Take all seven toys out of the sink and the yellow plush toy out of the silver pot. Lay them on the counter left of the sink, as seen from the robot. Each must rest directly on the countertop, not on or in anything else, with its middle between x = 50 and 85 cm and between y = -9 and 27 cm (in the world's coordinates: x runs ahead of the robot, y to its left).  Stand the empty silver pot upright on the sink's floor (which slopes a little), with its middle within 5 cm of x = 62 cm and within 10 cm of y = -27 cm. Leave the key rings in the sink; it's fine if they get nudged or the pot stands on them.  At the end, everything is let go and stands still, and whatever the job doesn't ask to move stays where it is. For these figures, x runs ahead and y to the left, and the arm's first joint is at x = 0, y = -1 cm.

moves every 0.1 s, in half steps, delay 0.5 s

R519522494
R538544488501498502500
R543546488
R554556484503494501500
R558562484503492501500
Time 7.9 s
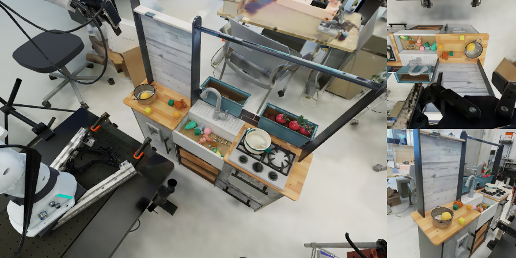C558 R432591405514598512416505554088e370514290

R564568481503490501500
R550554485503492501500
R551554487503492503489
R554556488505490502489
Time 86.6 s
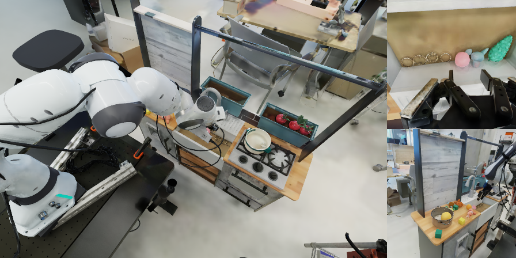C558 R521726396509596528417492556054e450585331

hold
hold
R501498497
R500498496
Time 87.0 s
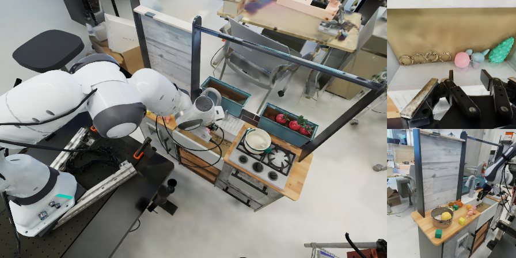C558 R521727397510596528416494554054e450586331

R500500496
hold
hold
hold
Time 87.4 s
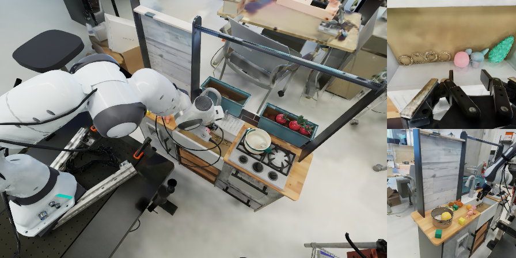C558 R521727397511595528417494555054e449586331

hold
R502524506
R505552513502500499500
R509580522504500498500
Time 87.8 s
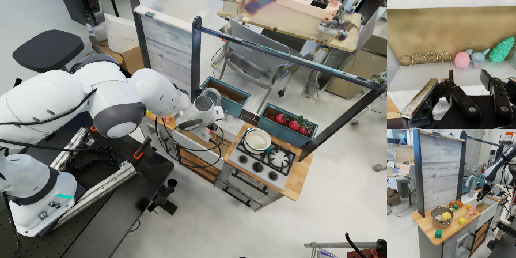C558 R521727397511596527417494555054e449586331

R514600527
R515590526506500498500
R520582526
R522574526
R522562526
R517556523
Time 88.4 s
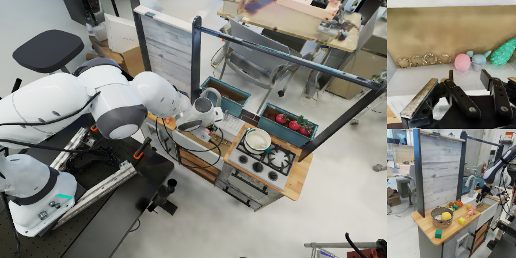C558 R521734398511596527416494555054e449593332

R515546520
R513538516
R511526511
R509518507
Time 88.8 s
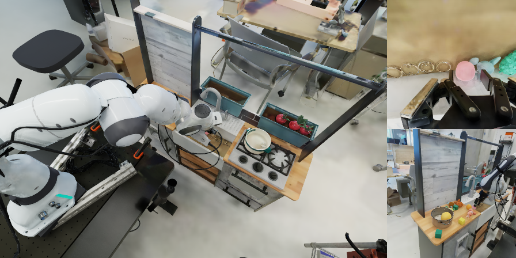C558 R522745401512595528417495555054e448605334

R506512504501500502460
R504510500501500502460
R502508499501500502460
R502508499502500504460
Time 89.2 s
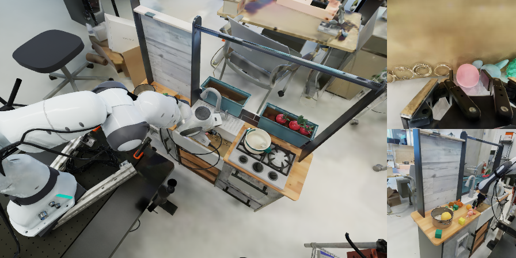C558 R523750403513595529416495555054e446613335

R502508499502500504469
R500506500501500502469
R500502500501500502469
hold
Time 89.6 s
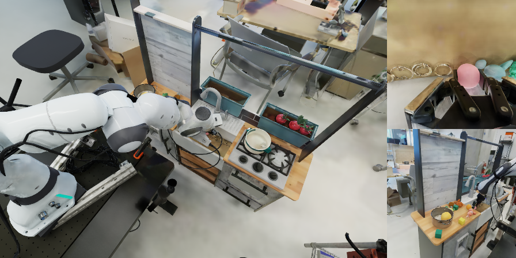C558 R524751404513595529416495555036e445615335

hold
hold
hold
R492482492
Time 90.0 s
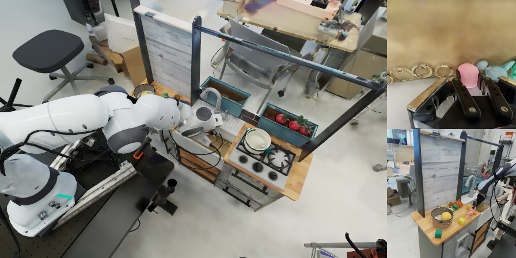C558 R524751404512595529416494555031e445616335

R487464486
R479430472
R470398461
R462370451
R452352442
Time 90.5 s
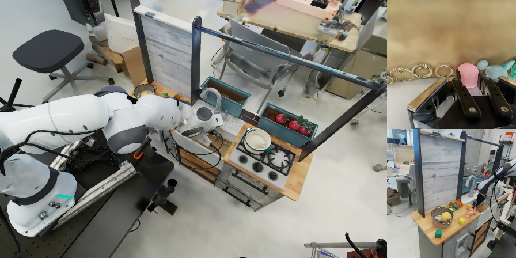C558 R524751404512595529417494555031e445616334

R443352437496496502490
R438360435496494502490
R441398443496494502490
R450432454496494500490
